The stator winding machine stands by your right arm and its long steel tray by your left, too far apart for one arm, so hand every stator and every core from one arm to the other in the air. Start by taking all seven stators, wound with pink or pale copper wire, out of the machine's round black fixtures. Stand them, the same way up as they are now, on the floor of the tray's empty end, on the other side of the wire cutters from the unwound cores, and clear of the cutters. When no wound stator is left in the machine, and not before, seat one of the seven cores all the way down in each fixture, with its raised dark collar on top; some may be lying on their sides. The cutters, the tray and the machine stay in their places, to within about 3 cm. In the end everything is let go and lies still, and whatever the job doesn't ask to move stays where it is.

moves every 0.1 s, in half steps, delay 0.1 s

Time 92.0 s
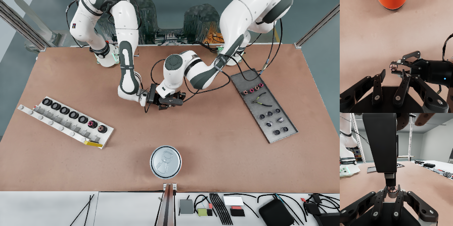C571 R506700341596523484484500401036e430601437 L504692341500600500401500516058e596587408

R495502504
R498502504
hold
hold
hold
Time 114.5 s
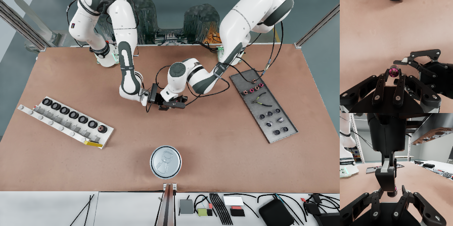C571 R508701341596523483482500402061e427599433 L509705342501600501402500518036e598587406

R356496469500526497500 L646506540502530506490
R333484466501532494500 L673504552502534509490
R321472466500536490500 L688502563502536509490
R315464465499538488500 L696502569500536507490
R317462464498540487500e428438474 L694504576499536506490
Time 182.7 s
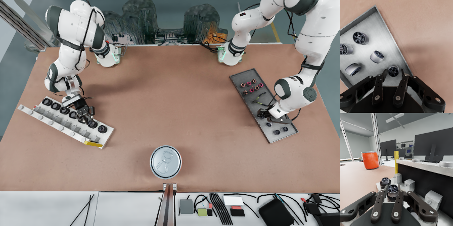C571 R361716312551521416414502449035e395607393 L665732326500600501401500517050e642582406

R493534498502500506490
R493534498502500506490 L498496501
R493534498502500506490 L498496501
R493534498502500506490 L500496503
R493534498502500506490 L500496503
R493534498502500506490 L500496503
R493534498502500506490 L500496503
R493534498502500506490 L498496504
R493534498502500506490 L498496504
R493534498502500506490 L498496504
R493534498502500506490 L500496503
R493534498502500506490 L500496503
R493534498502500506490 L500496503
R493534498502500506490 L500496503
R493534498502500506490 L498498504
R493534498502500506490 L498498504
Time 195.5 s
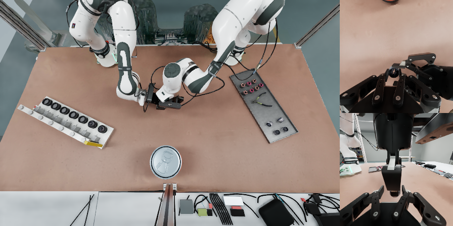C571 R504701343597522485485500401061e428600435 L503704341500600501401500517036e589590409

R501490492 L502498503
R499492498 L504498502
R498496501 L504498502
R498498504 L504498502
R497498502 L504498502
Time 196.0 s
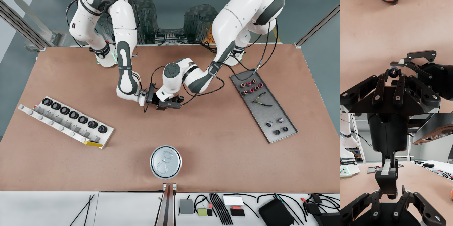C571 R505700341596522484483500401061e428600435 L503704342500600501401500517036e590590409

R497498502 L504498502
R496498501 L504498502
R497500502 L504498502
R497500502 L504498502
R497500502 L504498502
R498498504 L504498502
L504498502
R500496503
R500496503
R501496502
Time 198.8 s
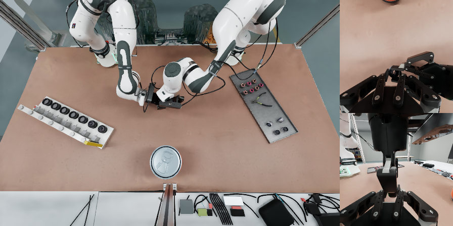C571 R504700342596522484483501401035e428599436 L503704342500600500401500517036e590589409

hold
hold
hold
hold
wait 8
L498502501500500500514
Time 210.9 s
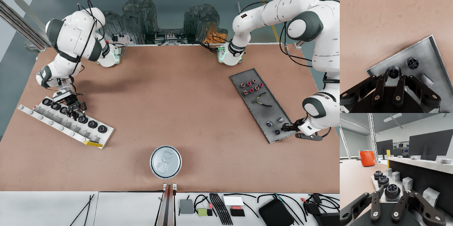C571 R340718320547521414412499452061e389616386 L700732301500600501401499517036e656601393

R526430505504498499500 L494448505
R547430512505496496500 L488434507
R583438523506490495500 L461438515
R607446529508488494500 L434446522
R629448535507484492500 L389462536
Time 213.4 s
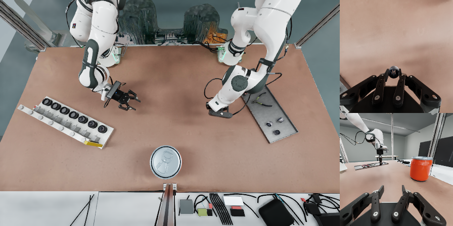C571 R449699337588523459458498409061e422592435 L567710331497600502402497518036e614575416

R635502518506482498500 L337484521498498494490
R635502518504482499500 L335490518498498494490
R633504517506482501500 L332496514498498494490
R631506514506482501500 L340500511498498494490
R629506515505482504500e519520508 L348500508498496494490
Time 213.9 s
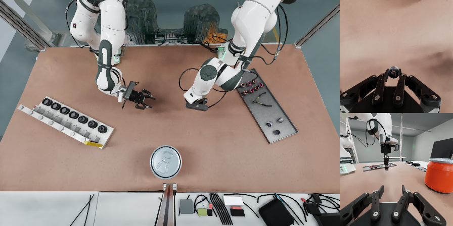C571 R475700341594521472472498404061e425594437 L535704340497600501402497518036e605577416

R618506510505484504500e516520505 L374502500498496494490
R609502508505486504500 L396504496498496494490
R594498501505490504500 L430506488496496495490
R584498494505492504500 L455508484496498495490
R573498490505496504500 L478508481495498494490
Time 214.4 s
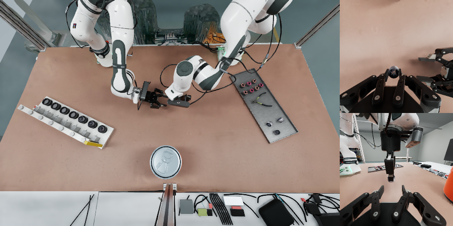C571 R497700344596521482482498402061e428598438 L512703344497600502402497518036e596583413

R568500486 L491506482495496494490
R561500484 L498506484495496494490
R555498483 L499506486495496494490
R543498485e504508492 L499506486495498494490
R533496485e500504490 L499506486495498494490
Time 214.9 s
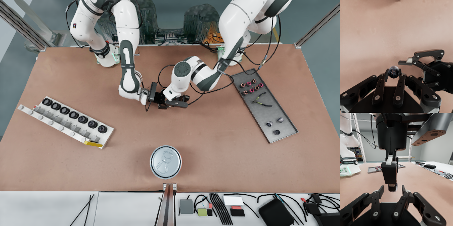C571 R509701344596522485484499401061e431602438 L511703343498600502402497518036e594585412

R521494484 L497506490
R511490484 L495506494
R505490486 L498504497
R502492489
R503494490 L503500498
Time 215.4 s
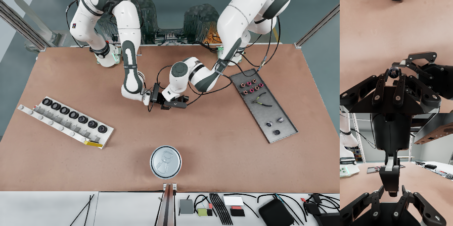C571 R512701343596522484484499401061e431602437 L510704342500600500401500517036e593586411

R502492493 L503498498
R502494496 L504498499
R502494499
R500496500
R498496501
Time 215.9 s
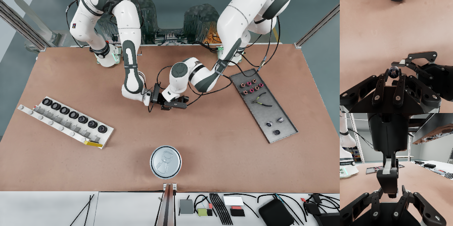C571 R512701342596523483483500401061e431602437 L510704341500600500401500517036e593586411

R498496501
R497496502
R498496501
R498496501
R497496502
R498496501
R497496502
R497498502
R498498504
R498498504
R498498504
R498500504
R498500504
R498502504
R498502504
R498502504
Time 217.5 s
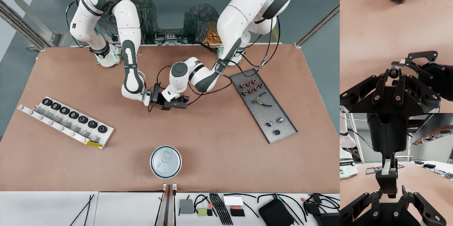C571 R512700341596522483483500402061e431602437 L511704342500600500401500517036e593586411

hold
hold
hold
hold
R502500503498498501460
R502500503498498501460
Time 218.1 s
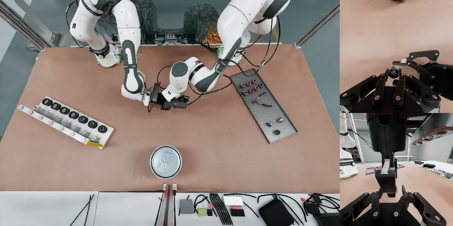C571 R512700341596522483482501402061e431602437 L511704342500600500401500517036e593586411

R502500503498498501460
R501500502500498500460
R499500498500500500465
R499500498500500500465
R499500498500500500465 L497500500501500502514
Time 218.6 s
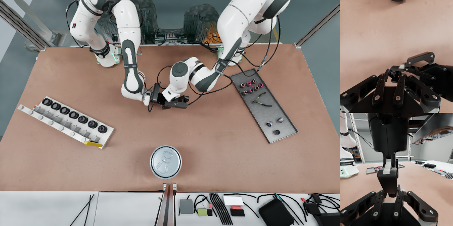C571 R512700342596523484483501401036e431602437 L511704342500600500401500517036e593586411

L497500500501500502514
L497498500501500502514
L497498500501500502509
R499504498 L497490500
R500508497 L498482501
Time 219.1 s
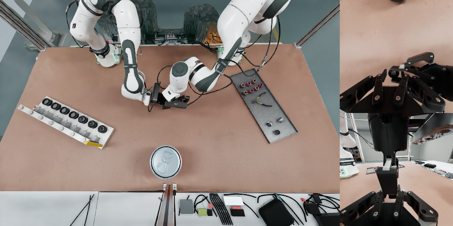C571 R512700342596523484483501401036e431602437 L511704342500600500401500517050e594585411

R500512497 L498466501
R500516497 L500454503
R500516497 L504452502
R500516497e498506484 L507458502
R486514495499502498490e495498484 L531476494
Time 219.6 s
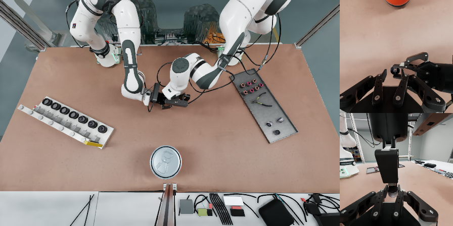C571 R512701342596523484483501401036e430602437 L511698341500600499401500517050e595583413

R472512493497504500490 L556494488
R433504488497510500490 L601512478
R402494489498514497490 L637520471
R362480490498520497490 L662524465
R334466490498524494490e432422486 L673522464
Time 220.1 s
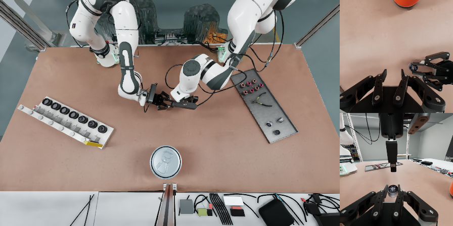C571 R502705341594526480479500402036e429600436 L526697336501600500402501518050e601580414

R318452492497526492490e419412486 L676520467
R314442496498526491490 L673520469
R314438496498526491490 L668518470
R316436496497526492490 L667520468
R321440496496526491490 L663520466
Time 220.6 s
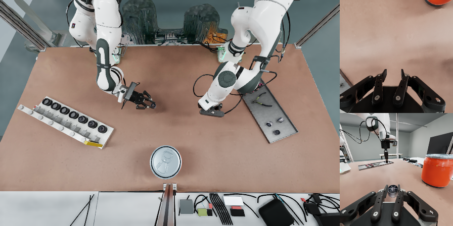C571 R468701338590527464463500407036e418588434 L561702328501600501401501517050e612575416

R324446493494526492490 L662520465
R323454489494526492490 L661522463
R321460486494526492490 L661522460
R321466483492528493490e450478478 L660522459
R320470478492528493490e465492471 L659522457
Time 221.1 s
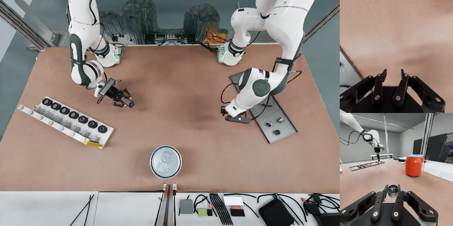C571 R433697338582526450448502415036e404579432 L595706320501600501401501517050e621574416

R320476478491528494490 L657524456
R321484476490526497490 L656530451
R314492470490526500490 L656536447
R310500468491524502490 L657538439
R307512468492524503490e508566398 L656540431
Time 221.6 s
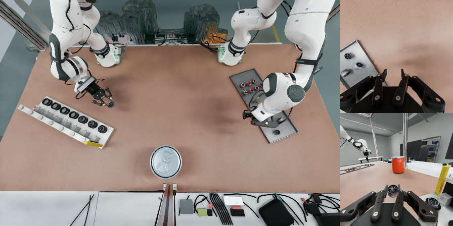C571 R400695337573523435433504426036e397578424 L629708314501600501401501517050e629575413

R304522471494524505490e508582386 L658540427
R305536472496522508490 L658542427
R308548473499520508490 L660542429
R311550470499518508490 L652542432
R310550468500518507490 L644540435
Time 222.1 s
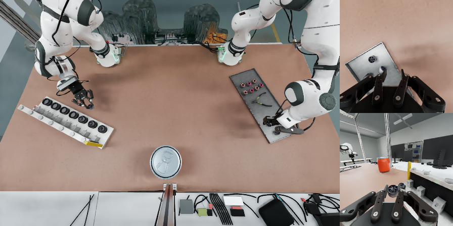C571 R364698335559521422420503440036e391587407 L661712306501600499401501517050e639582405

R316546469500518507490e442608391 L619536442
R323542472501518504490e439604403 L597532446
R348538472500514503490 L565528456
R370536471500512503490 L541524464
R403540471498510501490 L517520472
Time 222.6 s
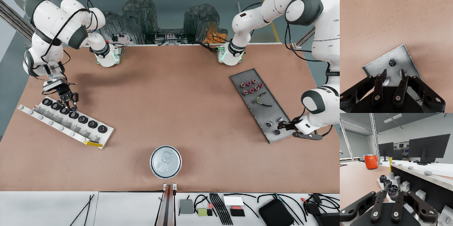C571 R333705333547522415413501451036e379600391 L683715299501600500401501517050e647590398

R428540472498508501490 L505516481
R455542474e494578459 L501514484
R469542476e505578464 L500514487
R477538480 L500514487
R478534481 L499516488
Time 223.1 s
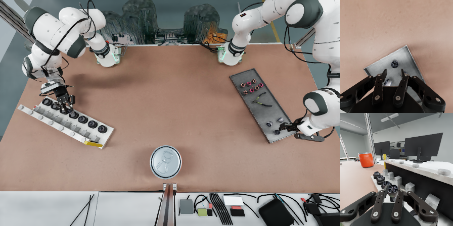C571 R324710332544523413411501455036e374607386 L685716298501600500401501517050e648592397

R477524483 L502514489
R474512482e513556478 L501512492
R471504482e511550482 L501508494
R474504482
R476504485
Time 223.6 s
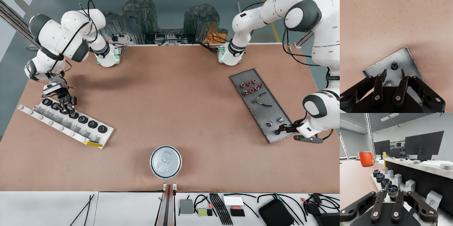C571 R324714331545523414411502454035e375613384 L684718296499600501401499517050e649594395

R478502484 L500494503
R483504488 L500494503
R487506492 L500496503
R493504498 L499496506
L499496506
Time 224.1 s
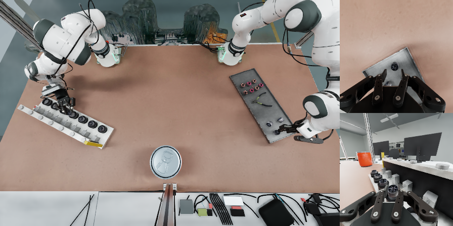C571 R322715329544522413411501455035e375617382 L685718296499600501401499517050e649595395

L499496506
R503494500 L499496506
R503494500 L499496506
R501496502 L499496506
L498498504
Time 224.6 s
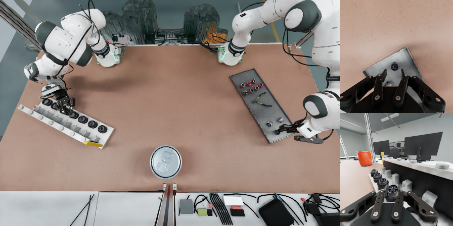C571 R321715329544522413411500454035e376618382 L685718296499600501401499517050e649595395

L498498504
L498500504
L498500504
L498502504
hold
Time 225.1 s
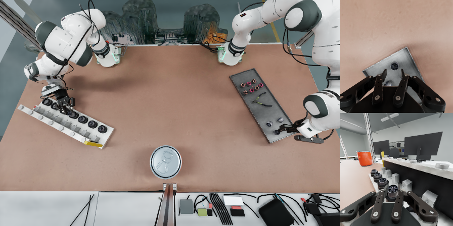C571 R321715330544523413411500455035e376618382 L685718296499600501401499517050e649594395

R502496499
R500496497
R500496497
R502496499
R502496499
R502496499
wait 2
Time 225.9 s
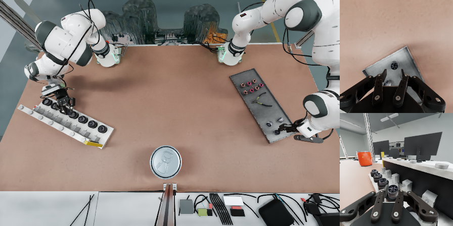C571 R321715330544522413411500455035e376618382 L684718297499600501401499517050e649594395

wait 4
R500504500 L502502499
R500504500 L500504497
R500508500 L502518496
R498512501 L502532496
R500514500e507526492 L502548496
